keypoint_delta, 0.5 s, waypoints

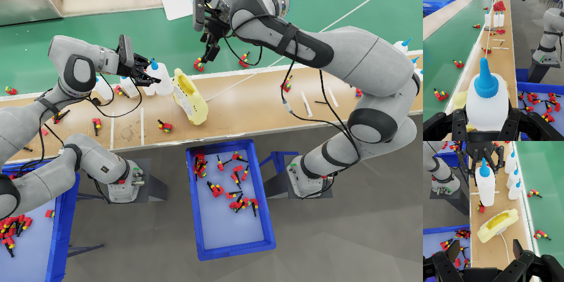R -31 649 561, -43 90 -2, -4 0 100, 89. L -222 757 539, 76 63 16, 23 -3 -97, 57. Camera 1179, 0 95 32, 100 0 0

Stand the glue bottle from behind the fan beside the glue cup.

R507506495505500494501500503 L409512483487505562499500481
